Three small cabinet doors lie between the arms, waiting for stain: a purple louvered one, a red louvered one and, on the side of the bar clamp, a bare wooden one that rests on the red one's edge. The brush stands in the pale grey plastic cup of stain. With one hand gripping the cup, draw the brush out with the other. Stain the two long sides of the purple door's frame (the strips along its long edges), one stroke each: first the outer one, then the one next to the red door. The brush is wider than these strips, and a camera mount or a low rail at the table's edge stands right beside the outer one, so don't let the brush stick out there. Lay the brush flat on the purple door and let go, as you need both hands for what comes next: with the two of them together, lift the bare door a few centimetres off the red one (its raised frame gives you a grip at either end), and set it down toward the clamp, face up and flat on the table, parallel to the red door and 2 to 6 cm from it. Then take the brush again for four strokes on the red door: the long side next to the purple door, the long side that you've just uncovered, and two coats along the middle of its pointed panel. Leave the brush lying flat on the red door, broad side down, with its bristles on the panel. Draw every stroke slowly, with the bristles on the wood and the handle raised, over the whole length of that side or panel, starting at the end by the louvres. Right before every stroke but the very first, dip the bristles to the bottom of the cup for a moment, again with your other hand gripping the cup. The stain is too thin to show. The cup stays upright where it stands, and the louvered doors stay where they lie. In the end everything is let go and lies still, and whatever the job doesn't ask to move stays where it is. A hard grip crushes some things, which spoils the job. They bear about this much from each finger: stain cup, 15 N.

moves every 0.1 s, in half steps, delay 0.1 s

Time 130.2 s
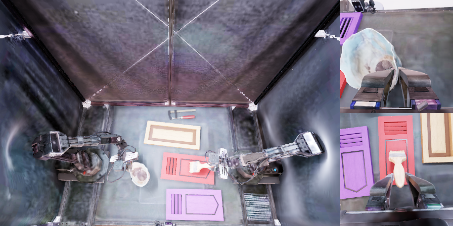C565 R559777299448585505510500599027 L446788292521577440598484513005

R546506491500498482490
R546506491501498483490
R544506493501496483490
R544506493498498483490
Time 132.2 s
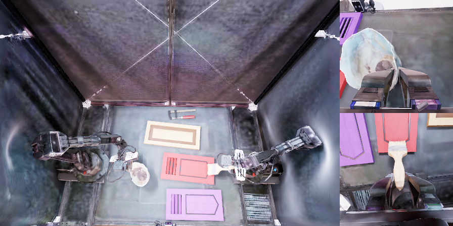C565 R585777296473596502510501600027 L446788292521577440598484513005

R509506498
R506506500
R506506500
R506506500
R506506500
R503504500
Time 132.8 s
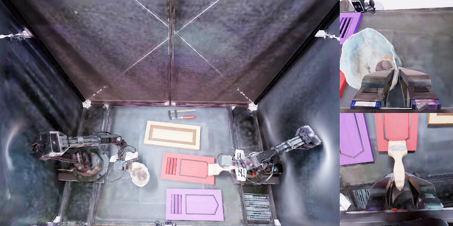C565 R585777296474597502509500600027 L446788292521577440598484513005

R503504500
hold
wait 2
R500480500
R501458501
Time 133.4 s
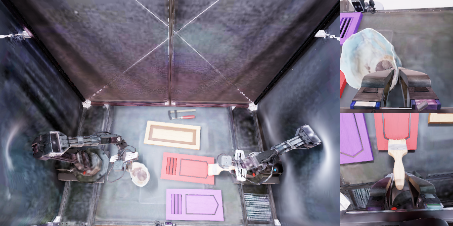C565 R586777296476597502509500600027 L446788292521577440598484513005

R479430497498502504490
R459416493497504508490
R437430495497504511490
R424450496497502511490
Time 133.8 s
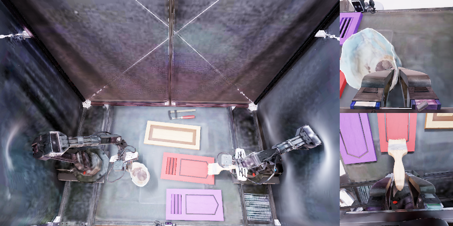C565 R581766295475597502509500600027 L446788292521577440598484513005

R422464497497502511490
R419466497498500513490
R415466498498498515490
R421466498498496515490
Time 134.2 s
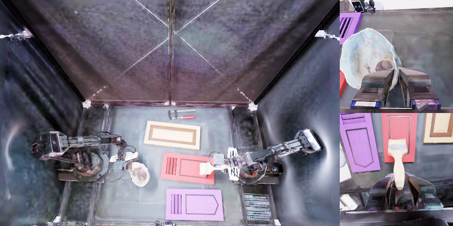C565 R570762294471596501508501600027 L446788292521577440598484513005

R419466500498496515490
R416464499498494515490
R421464501498494515490
R419464502499494517490
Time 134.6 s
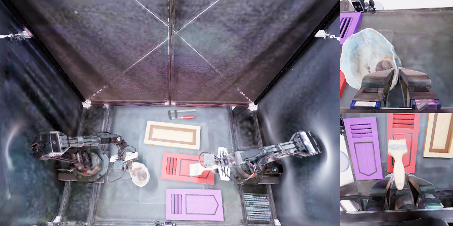C565 R556759293467594500503502600027 L446788292521577440598484513005

R416462502498494518490
R422464503499494517490
R420462504499494517490
R416460502499492517490
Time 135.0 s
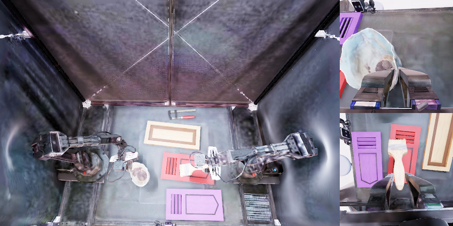C565 R543756293462592498497501600027 L446788292521577440598484513005

R416460502499492517490
R416462502501494516490
R415462501501496513490
R412460501501496513490
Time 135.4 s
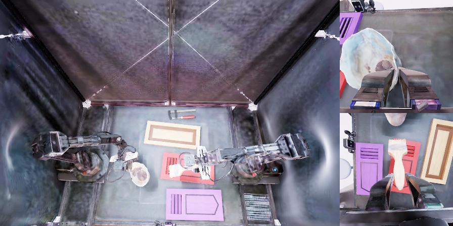C565 R529754292458591496491500600027 L446788292521577440598484513005

R440464502499498511490
R442464504500500508490
R432462502500500506490
R426462501500498506490
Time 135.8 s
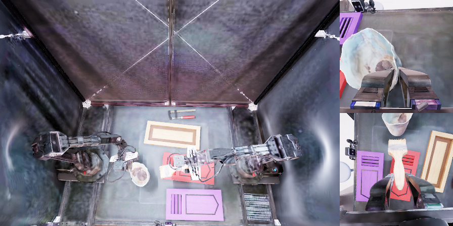C565 R517752292457590496489500599027 L446788292521577440598484513005

R423464501500500506490
R419462500500502503490
R440462502
R440466502500502503490
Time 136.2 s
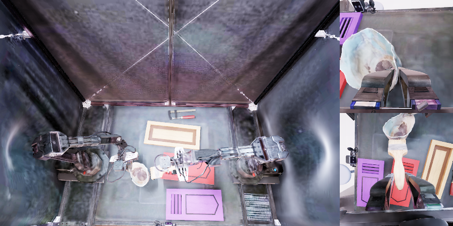C565 R504752290460592496488499599027 L446788292521577440598484513005

R432472502500502503490
R446472503
R449486503500502503490
R443500505499502501490
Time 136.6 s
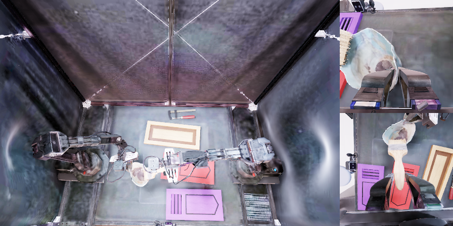C565 R493754289464593496488499599027 L446788292521577440598484513005

R447502507499502501490
R451510509500504503490
R454516509500504503490
R463510509500502503490
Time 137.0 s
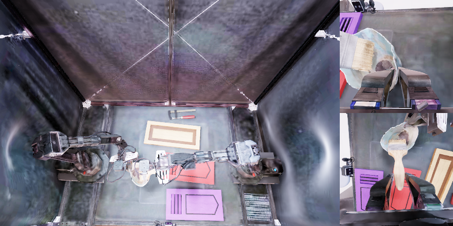C565 R484764289470595497488499599027 L446788292521577440598484513005

R458504510500502506490
R454506512500504508490
R453484510498504518490
R454458509497504530490
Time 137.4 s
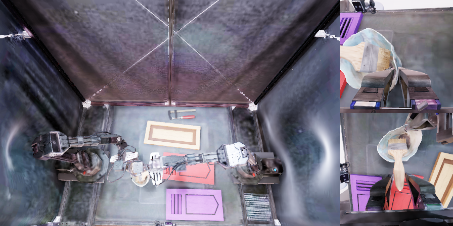C565 R478772289471596497488499599027 L447788292521577440598484513005

R454440503495502537490
R456434499495502539490
R462430502495502537490
R464422502495502537490
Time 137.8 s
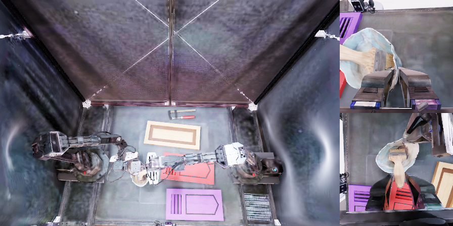C565 R470772289457590496489499599027 L446788292520577440598484513005

R483430502497502524490
R498442504498502510490
R511454503500502500490
R514460501500502494490
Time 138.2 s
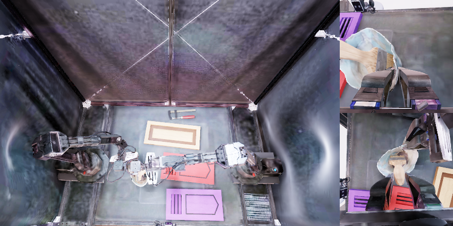C565 R469772289455589496489499599027 L447788292521577440598484513005

R510468499500500494490
R506474495500500494490
R500474494
R498476494499500501490
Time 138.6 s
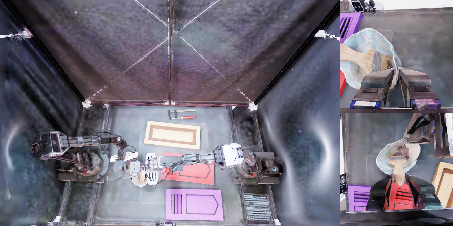C565 R471774289462593496489500599027 L447788292521577440598484513005

R496478498500500503490
R497478503
R498482504501502501490
R499490501500502500490
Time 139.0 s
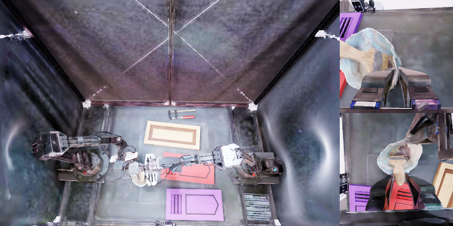C565 R470774288463593496488500599027 L446788292521577440598484513005

R499492501499500499490
R501496501
R503494503
R503492500
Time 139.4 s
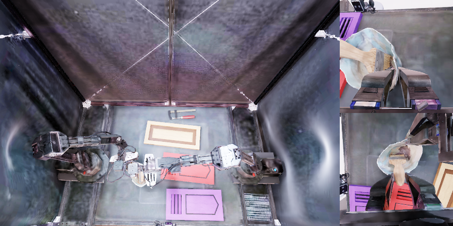C565 R470775288464593496488499599027 L446788292521577440598484513005

R504492502
R504492502
R504492502
R503492503
R504492502
R504492502
R505492503
R505492503
R504492502
R504492502
R504492502
R504490502
R504474502498500504490
R504460502500500508490
R504444502499500514490
R503426500499498517490
R517396504497500524490
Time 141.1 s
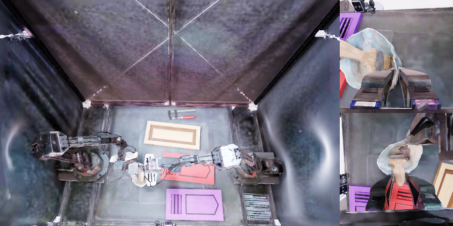C565 R470775288463593496488499599027 L447788292521577439598484513005

R529366506497500532490
R545336508496500538490
R557328510496500541490
R576342510496504538490
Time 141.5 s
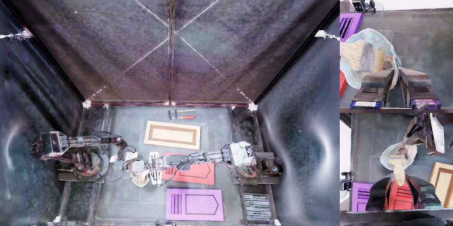C565 R475762288454589495488499599027 L447787292521577439598484514005

R590360514498506534490
R594398513499510525490
R593428511500510521490
R575446506501508516490
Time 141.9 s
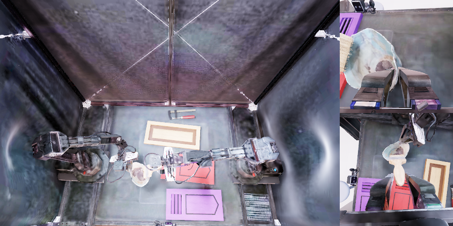C565 R491748291442582498493497600027 L447788292521577440598484513005

R575456509501508516490
R582460510499508514490
R579462513501508516490
R580466512501508516490
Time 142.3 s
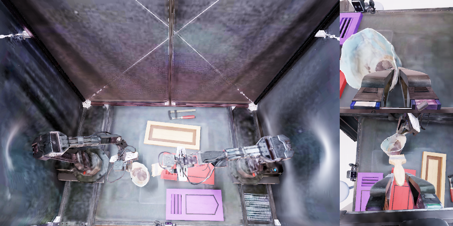C565 R502746292440580501497496600027 L446788292521577440598484513005

R583472509501508516490
R582476510501508513490
R577490512499506514490
R574506514499506514490
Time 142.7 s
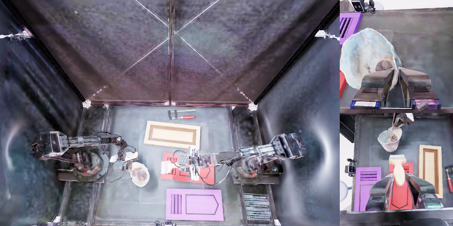C565 R515747294438578505501495600027 L446788292521577440598484513005

R560508513499506514490
R553520509501504513490
R551532509499502511490
R544532507498500510490
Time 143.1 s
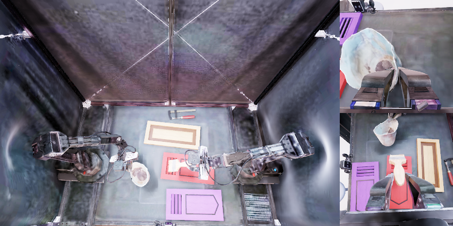C565 R526753296435576507505494600027 L446788292521577440598484513005

R541536509497502511490
R543544512497504511490
R539540511498502510490
R536536511498502510490
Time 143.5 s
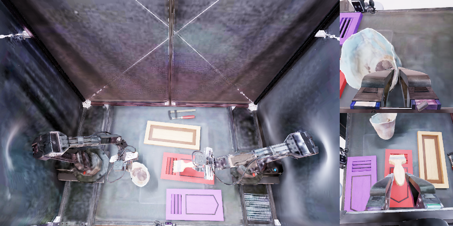C565 R533762297434574507506495600027 L446788292521577440598484513005

R532532512497502508490
R528526510497502508490
R522520510497502508490
R516512509497504508490
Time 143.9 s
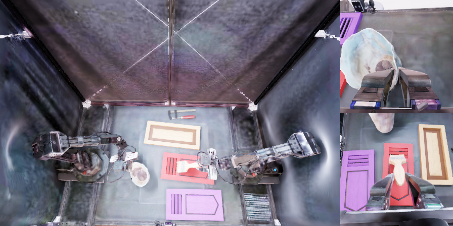C565 R539770298432573506505496600027 L446788292521577440598484513005

R514508509498504507490
R511504509498504507490
R509504508497502505490
R509502508497502505490
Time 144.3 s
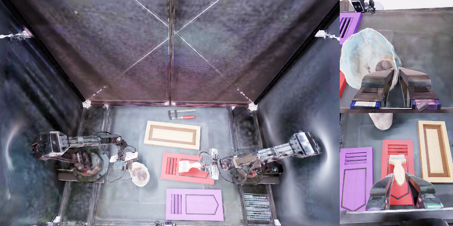C565 R542774299432573506506497600027 L446788292521577440598484513005

R508504509497502505490
R508502509497502505490
R505500506498502507490
R504496507
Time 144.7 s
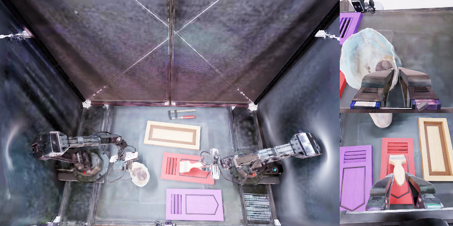C565 R543776300432573506507498600027 L446788292521577440598484513005

R501492504
R500488503
R500488503
R500490503
R500490503
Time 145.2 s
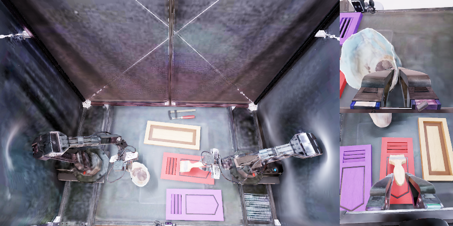C565 R544776300431572506507498600027 L446788292521577440598484513005

R499492501
R499496501
hold
hold
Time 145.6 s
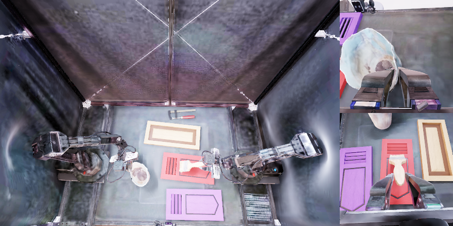C565 R543775300430571506507499600027 L446788292521577440598484513005

hold
R501504501
R501510504
R500514503499500499490
R500518500499500496490
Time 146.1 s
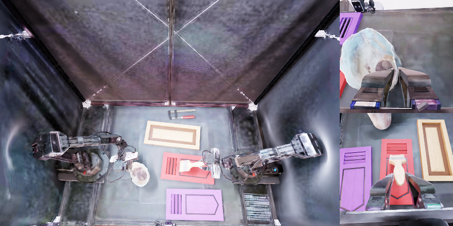C565 R543776300429571506508499600027 L446788292521577440598484513005

R500516500499500493490
R501516499499498493490
R507510499500500494490
R513504496499500493490
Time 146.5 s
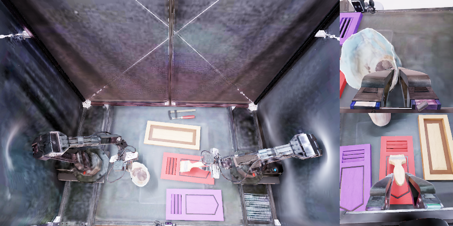C565 R544778300431573506508500600027 L446788292521577440598484513005

R527504494501500489490
R536502492499500487490
R539500489499498484490
R540502488498498483490
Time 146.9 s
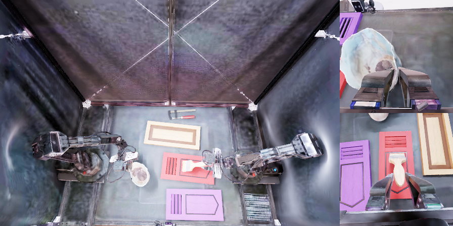C565 R548779300436576506510500600027 L446788292521577440598484513005

R540500488498498483490
R539500489499498484490
R538496488499498484490
R538496488499498484490
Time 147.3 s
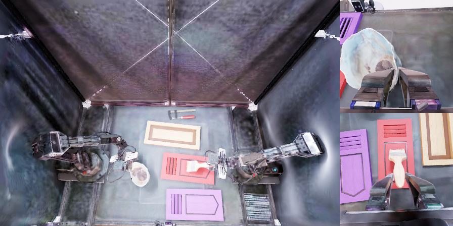C565 R556779300443582506511500599027 L446788292521577440598484513005

R538498488499496484490
R536496489498496486490
R536496489498496486490
R537496491499496484490
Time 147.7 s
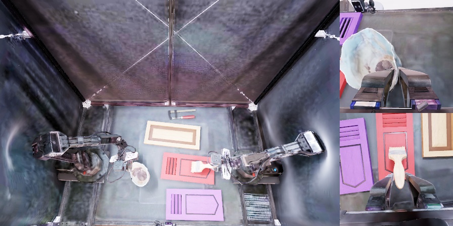C565 R563779299450587506511500599027 L446788292521577440598484513005

R539496489499496484490
R539496489499496484490
R539496489499496484490
R539496489498496486490
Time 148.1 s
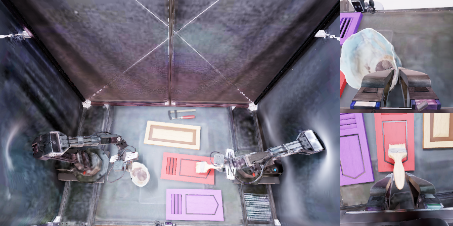C565 R571779298459591505511499599027 L446788292521577440598484513005

R539496489498498486490
R539496489498498486490
R539496489498496486490
R535496491498498486490
